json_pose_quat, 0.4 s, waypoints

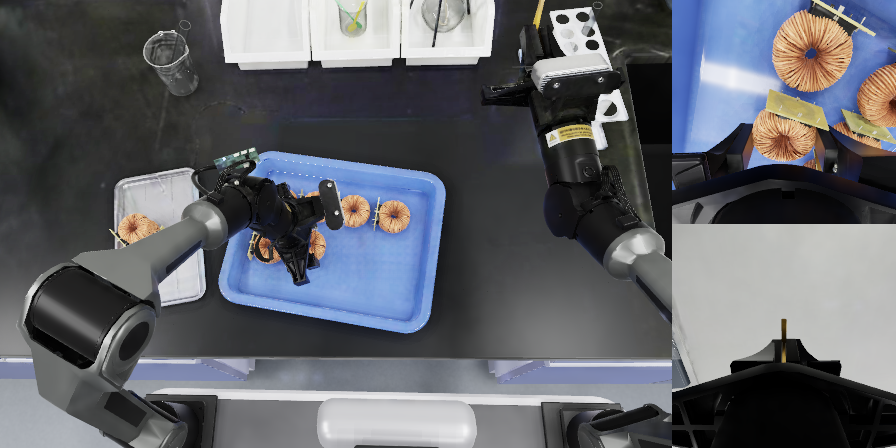R 453 -196 317, 99 13 8, -13 99 2, 4. L 285 111 38, 5 -23 -97, 97 25 -1, 53. Camera 2 4 856, 36 7 -93, 2 -100 -7
{"right": {"position": [0.453, -0.196, 0.317], "rotation": [0.732, -0.038, 0.678, 0.052], "gripper": 0.004}, "left": {"position": [0.285, 0.111, 0.038], "rotation": [0.093, 0.609, 0.784, -0.075], "gripper": 0.053}}

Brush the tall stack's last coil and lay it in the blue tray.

{"right": {"gripper": 0.000}, "left": {"position": [0.283, 0.114, 0.021], "rotation": [0.083, 0.622, 0.776, -0.065], "gripper": 0.012}}
